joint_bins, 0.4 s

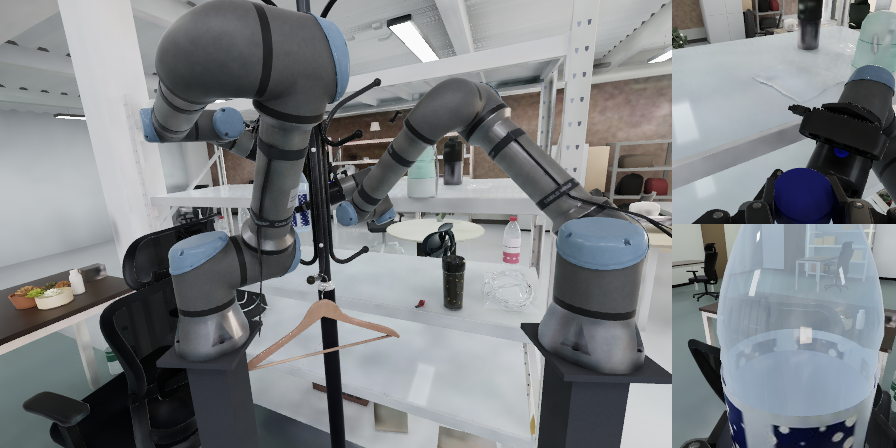R joints -39 -133 -90 17 138 -21, 438 282 424, -20 93 -30, 98 21 0, 87. L joints -48 -57 -130 -84 27 91, 440 265 558, 59 -67 -45, -75 -67 0, 39. Camera -565 -1 588, 97 14 -21, 13 -99 -7

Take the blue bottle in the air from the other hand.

128 128 128 128 128 128 254 128 128 130 127 128 127 1
